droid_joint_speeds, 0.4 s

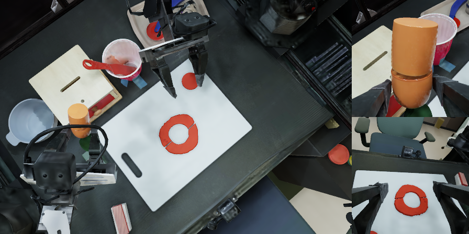R joints -29 11 28 66 82 -148, -20 -95 167, -86 31 -40, 20 93 30, 62. L joints -29 -11 42 -107 -73 70, 37 131 212, 73 -55 -41, -64 -76 -12, 37. Camera -110 11 693, 10 -9 -99, -63 -78 0

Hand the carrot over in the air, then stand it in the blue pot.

[-0.03, 0.00, -0.02, -0.02, 0.03, 0.01, 0.00, 0.29, -0.31, 0.16, -0.25, 0.15, 0.17, 1.00]
